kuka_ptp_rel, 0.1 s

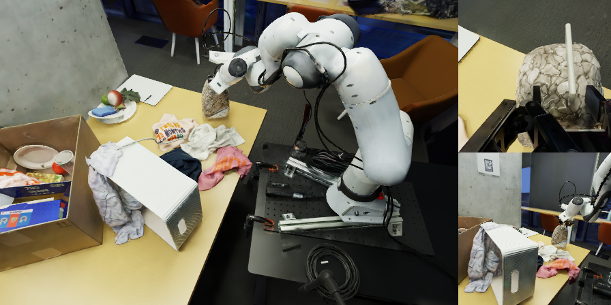R joints -14 41 -30 -100 -79 180 -60, 619 -464 212, 40 -61 -69, -91 -38 -18, 53. Camera 344 528 980, 13 -59 -79, -98 -22 0

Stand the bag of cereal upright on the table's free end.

PTP_REL {A1 2.37, A2 -0.83, A3 -1.87, A4 -1.41, A5 -3.24, A6 -0.90, A7 7.40}
GRIP(58.0)
